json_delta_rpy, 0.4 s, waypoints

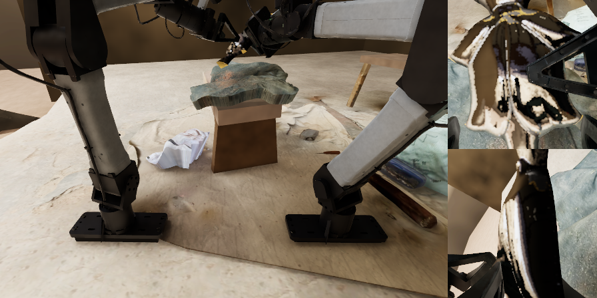R 345 -61 381, 89 43 -16, 14 -59 -80, 29. L 340 1 385, 41 -81 -41, -90 -45 -1, 88. Camera -406 -11 425, 89 3 -46, 3 -100 -1

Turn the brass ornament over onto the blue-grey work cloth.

{"right": {"position": {"x": -5.2, "y": -2.3, "z": 28.9}, "rotation": {"roll": 2.4, "pitch": -4.9, "yaw": -0.3}, "grip": 0.00}, "left": {"position": {"x": -13.3, "y": 20.6, "z": -10.5}, "rotation": {"roll": 1.8, "pitch": 4.3, "yaw": 0.4}, "grip": 0.89}}
